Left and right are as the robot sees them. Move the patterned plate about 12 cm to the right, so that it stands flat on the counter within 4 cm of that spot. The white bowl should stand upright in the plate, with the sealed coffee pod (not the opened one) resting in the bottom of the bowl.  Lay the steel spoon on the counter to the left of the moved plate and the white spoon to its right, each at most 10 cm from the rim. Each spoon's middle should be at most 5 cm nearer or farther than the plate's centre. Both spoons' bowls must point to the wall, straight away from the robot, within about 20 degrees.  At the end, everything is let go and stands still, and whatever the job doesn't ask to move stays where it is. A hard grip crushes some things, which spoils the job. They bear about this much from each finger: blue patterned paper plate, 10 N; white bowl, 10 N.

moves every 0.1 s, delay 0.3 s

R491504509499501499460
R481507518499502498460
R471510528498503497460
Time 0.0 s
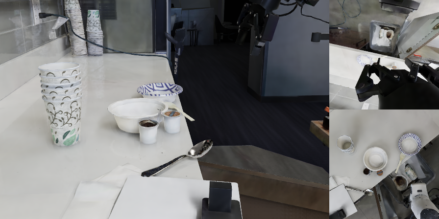C519 R552537465474596511520517404088e679435469

R461511534498503497470
R455513536498502496480
R462510527499501497490
R461510526498501497500
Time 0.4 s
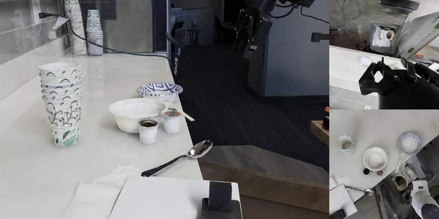C519 R549539469476597511518515403059e676435469

R461510526498501497500
R458510530497502497500
R465507525498501498500
R464508526498501497500
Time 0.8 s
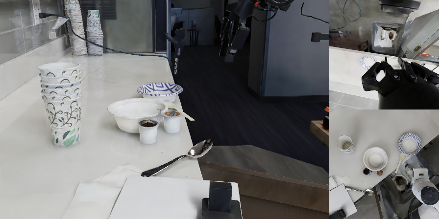C519 R541543478480597510515514402044e664434470

R463509527498501497500
R460510531497502496500
R467507526498501497500
R466508527498501496500
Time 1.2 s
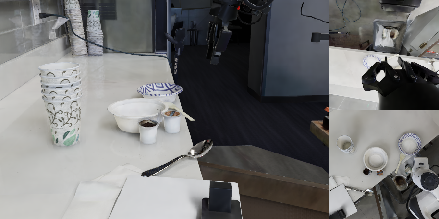C519 R531546486482598509513511401044e651436471

R465509528497502496500
R462509531497502495500
R468507526497501496500
R466508527497501496500
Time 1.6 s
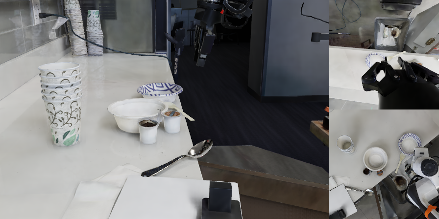C519 R523549494485599508510509401044e641438473

R464509528497502496500
R461510531497502496500
R467507525497501497500
R467513525497501497500
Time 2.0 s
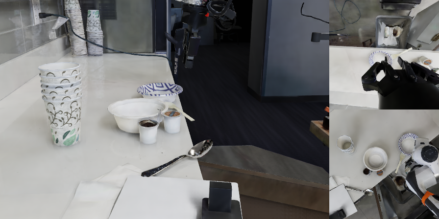C519 R515552502488599506507507401044e631443475

R468516524497501497500
R469517523497501497500
R472515520498501497500
R479515514
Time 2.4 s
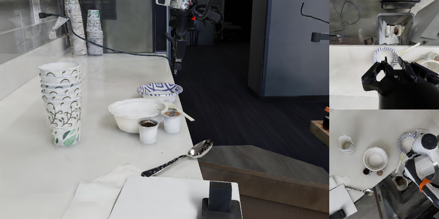C519 R508556509491599505504505400044e621448478

R484514509
R489513505
R491510504
R492508504
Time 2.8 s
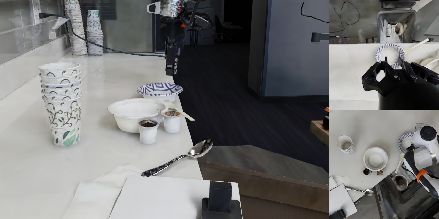C519 R502562513493600504503504400044e614453480

R492507504
R491506504
R491507504
R490505504
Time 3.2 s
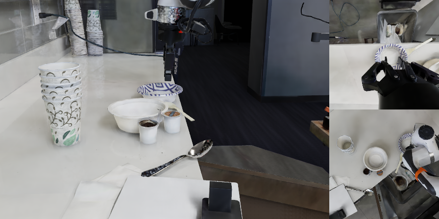C519 R502566513495600504503504400044e612455480

R490503504
R490500504
R491498504
R491498504
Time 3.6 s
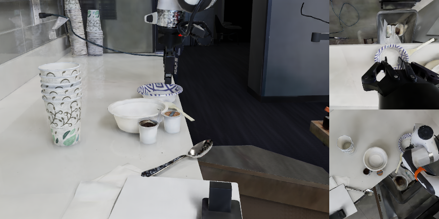C519 R502568513495600504503504400044e611456480

R491498504
R493498503
R495500502
R497500501
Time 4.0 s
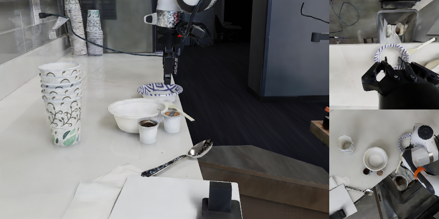C519 R501568514494600503503503400044e611457480

hold
hold
hold
hold
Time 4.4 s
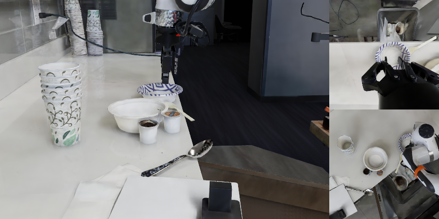C519 R500568515493600503504503400044e610457481

hold
R498512499
R494523499
R490536501
R487545503
R485535519
R485522533
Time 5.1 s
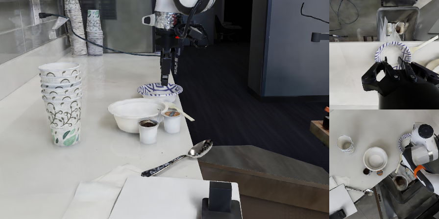C519 R499572514493600503504503400044e608460481

R487508533
R488500539
R490498539
R492498530
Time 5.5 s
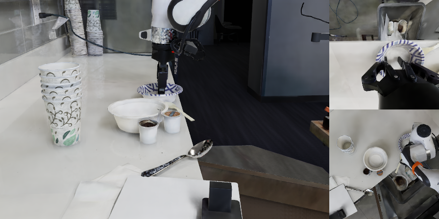C519 R496582521493600503504504400044e603466484

R492500533
R491501535
R492501529
R492501529
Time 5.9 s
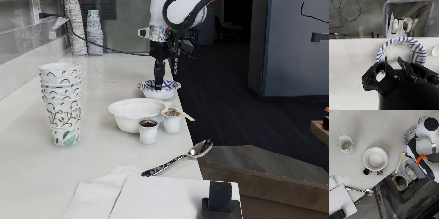C519 R493581533492600504503504400044e601470489

R492501528
R492501524
R493501522
R495498515
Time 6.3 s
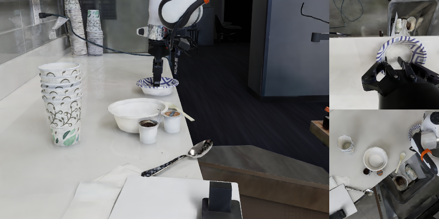C519 R492581542492600504503504400044e599475493

R496496509
R499480496
R502466485
R505455480
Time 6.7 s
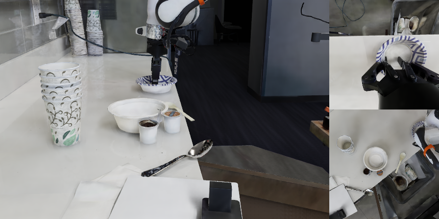C519 R490581549492600504503504400044e598479496

R510448478
R512458483
R514473487499501497500
R515488491499502497500
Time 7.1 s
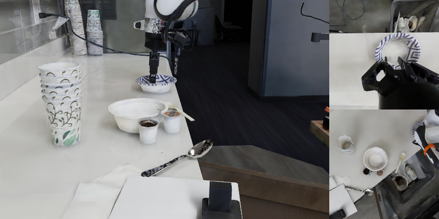C519 R488572546491600503505503400044e599477495

R515498493500502496500
R514500494500502497500
R513499494500502497500
R511497495500502497500
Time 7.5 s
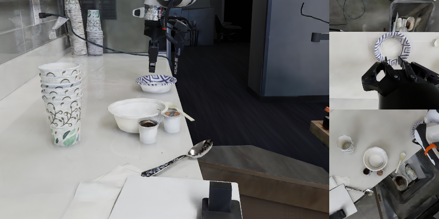C519 R488566545491600503505503400044e600474494

R509495496
R506495498
R504497500
R502499502
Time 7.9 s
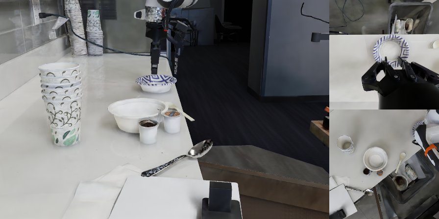C519 R490566543493600501504502400044e601472494

R500501502
R499502502
R499502502
R498502502
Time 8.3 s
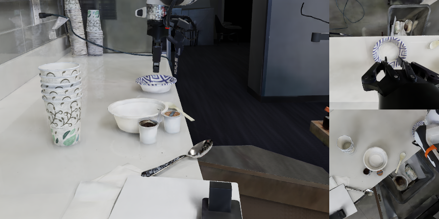C519 R492565543494600502504502400044e602471493

R498501502
R498501502
R498501501
R497501501
R497501501
R498501487496502500500
R499501473492505500500
R499501459487508500500
R499500449484510501500
R501499445482510501500
R503497444482511501500
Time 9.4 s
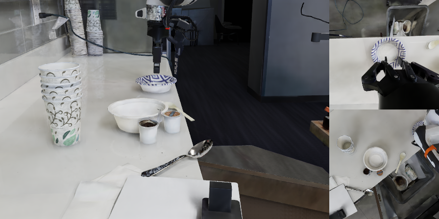C519 R492566540495600500501500400044e602471493

R506495443482511501500
R507493443482511502500
R508492443481511502500
R509491444481512503500
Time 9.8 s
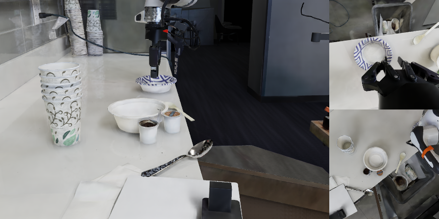C519 R491567524494599484490484402044e602470492

R509491446482512504500
R508492447483513505500
R507493447483513505500
R507493447483513505500
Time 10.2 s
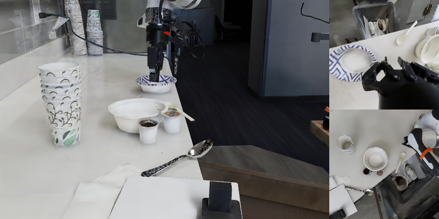C519 R491567510492595470482469407044e604467490

R508493448484513506500
R508492449484513506500
R509492451485513506500
R506499453487511506500
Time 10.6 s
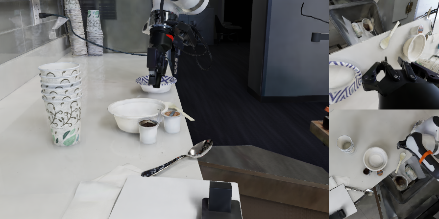C519 R492567492484587454472451417044e607462489

R503505458490509506500
R502509464493507505500
R501508474495506505500
R499508482497504504500
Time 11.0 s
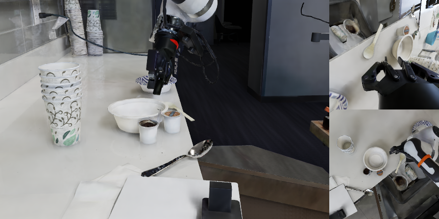C519 R492567479476580445466440427044e609460488

R497508488499503504500
R495509491500502503500
R494510492500501503500
R493510493499501503500
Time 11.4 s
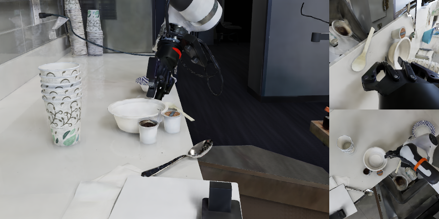C519 R492571470472577442464436432044e609459486

R492509494499501503500
R491509495499502503500
R490508495500502504500
R489507494500502504500
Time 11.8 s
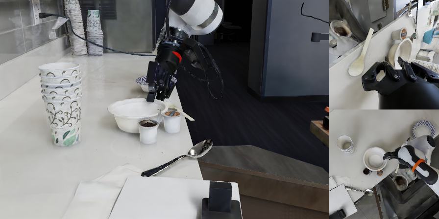C519 R492574467473577442464436432044e608460486

R490504495499501504500
R491502497499501503500
R491500500499501503500
R491499501499501503500
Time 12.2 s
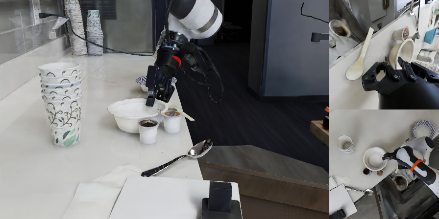C519 R492576466472577443463437432044e607461486

R491499501499501503500
R491499501499501503500
R492500501499501503500
R494500500
R496501500
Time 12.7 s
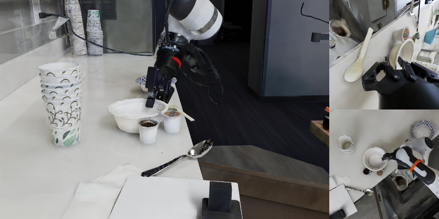C519 R491576466472577443464436432044e607461486

hold
hold
hold
hold
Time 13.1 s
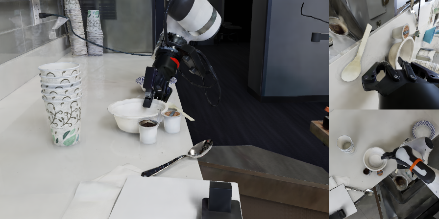C519 R489576466470576442465435433044e606462486

hold
hold
hold
hold
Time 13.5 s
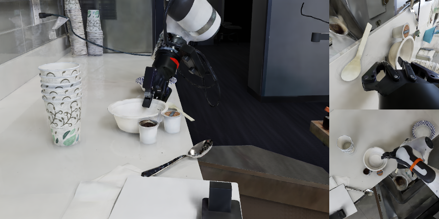C519 R489576466470576442465435433044e606462486

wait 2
R502498498501500500463
R502497496501500500463
R502497496501500500467
R502497497501500500477
R503498499501500500487
R503498500
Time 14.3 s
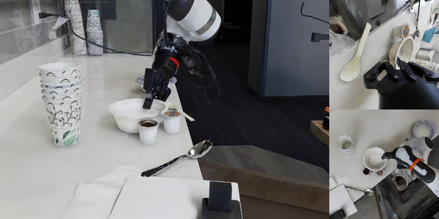C519 R489576465470576442465435433020e606462486

R503490501501501500500
R503482502501502499500
R505474509501508499500
R507469516502513498500
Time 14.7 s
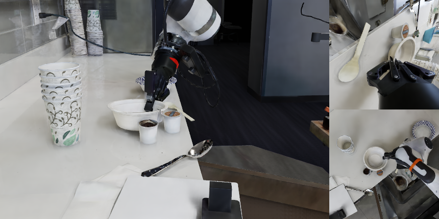C519 R489576465469576442465435433007e607462486

R510474518502514497500
R513480518502513497500
R514489512501509497500
R512496506500506497500
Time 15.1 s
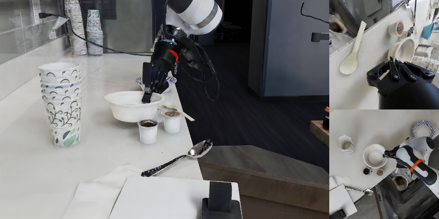C519 R487569467465576445462435435007e609460485

R511500503500504497500
R509501501500503497500
R507501501500502498500
R507500501
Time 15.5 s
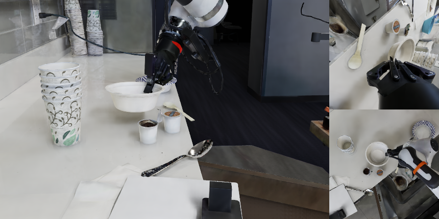C519 R488565471461577449456436437007e613456484

R506499501
R504498500
R502498500
hold
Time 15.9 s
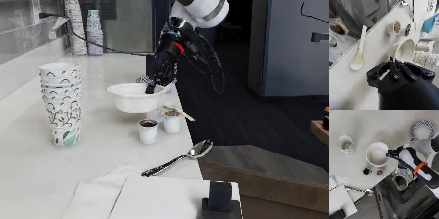C519 R490566471462577449455436438007e613455484

hold
hold
hold
hold
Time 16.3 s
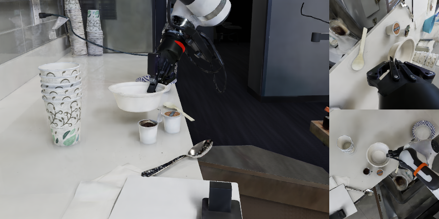C519 R490565471462577450454437438007e614454483

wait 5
R501498512500502500500
R503494524500503500500
R505491537500505499500
R507488545500506499500
R509486546500506499500
R511487545499505499500
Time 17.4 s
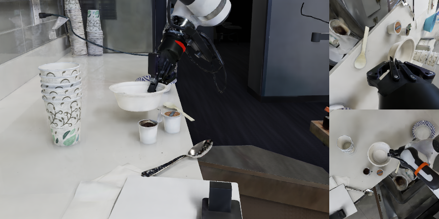C519 R491565475461578451453437438007e614454484

R512489544499505498500
R513491543499504498500
R513493543499504498500
R512494543499504498500
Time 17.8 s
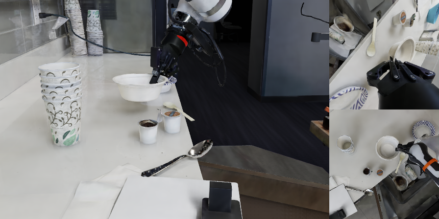C519 R492563491456578456448438442007e616453487

R511494543499504498500
R510494544499504498500
R509493545499504498500
R508494545499504498500
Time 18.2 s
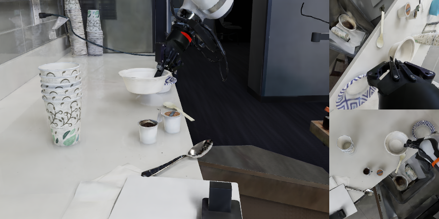C519 R495562505454579459443438445007e618453490

R507494546499504498500
R507496546500504498500
R506497546500504498500
R505499547499504498500
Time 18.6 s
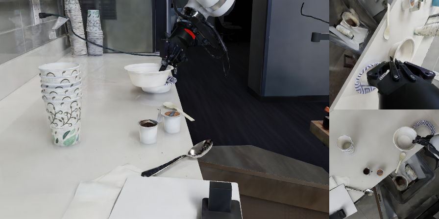C519 R498561520451579462440438449007e619453493

R504500548499504497500
R503501548499504497500
R502508546499503497500
R501513541499503498500
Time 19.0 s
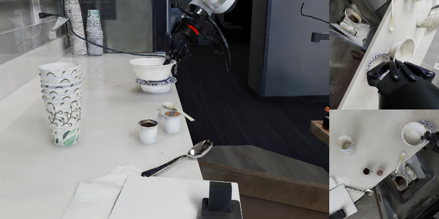C519 R500559532449579466437439453007e620453495

R501517535499502498500
R499517528
R497518518
R496517510
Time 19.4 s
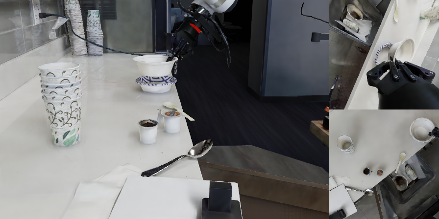C519 R503560546448580469433440457007e620456499

R495517505
R495515504
R495514504
R495513504
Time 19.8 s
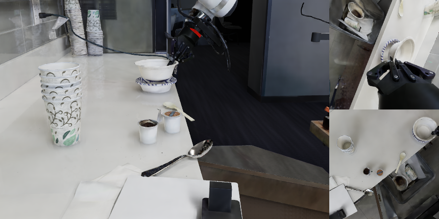C519 R503565549449580470431440458007e618458502

R494513505
R494512505
R494509505
R493507506
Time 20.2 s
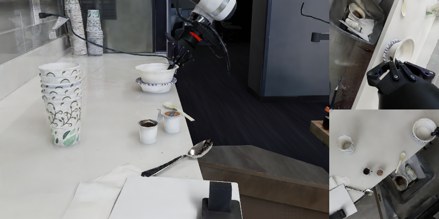C519 R504568549449581469431441458007e617459503

R493504506
R493503506
R493503506
R494503505
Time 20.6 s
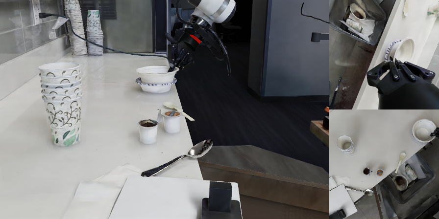C519 R504570549450581469431441458007e616460503

R494503504
R496503503
R497502501
hold
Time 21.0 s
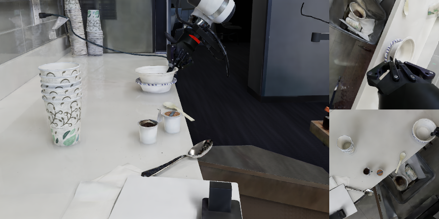C519 R503570550449580469432441457007e616461504

hold
R501498498
R502498499
R502499499
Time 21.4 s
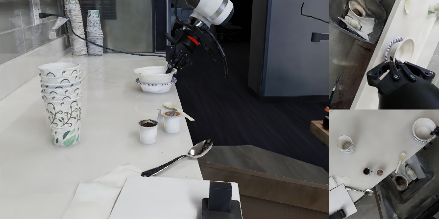C519 R502571551449580468433440457007e615462505

R502499499
R502499499
R502499499
R502499499
R503499499500501499511
R503499499500501499511
R503498499500501499508
R503498499
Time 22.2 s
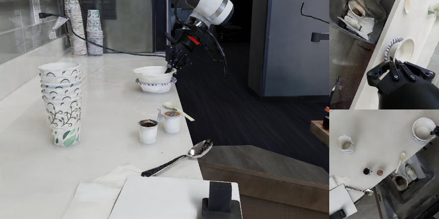C519 R502571551449580468433440457009e615462505

R509488503
R515479507
R522471510
R526466510
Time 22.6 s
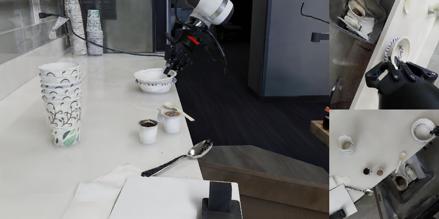C519 R502570551449580469433440457019e616462505

R523475505
R517485500
R511496496
R507503495
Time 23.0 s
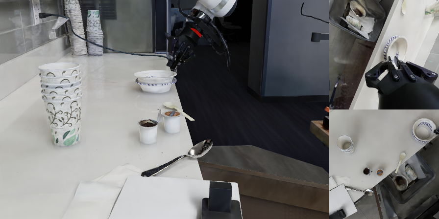C519 R505563555448580469433440457019e618459504

R505504495
R505503496
R503502497
R502500497
